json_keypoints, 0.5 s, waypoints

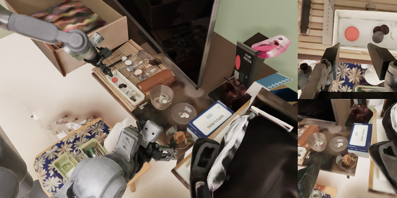R 425 -344 375, 79 20 -58, 25 -97 1, 88. L 595 186 86, 41 1 -91, 3 -100 0, 40. Camera 142 -593 1037, 41 44 -80, 73 -68 0
{"right": {"points": [330.1, -367.7, 444.2, 411.8, -291.9, 374.4, 438.4, -396.7, 375.4]}, "left": {"points": [546.8, 184.4, 195.5, 596.3, 156.2, 85.7, 594.6, 215.9, 85.9]}}

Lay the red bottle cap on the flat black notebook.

{"left": {"points": [570.4, 185.2, 134.5, 619.8, 157.3, 24.7, 618.1, 216.9, 24.9]}}
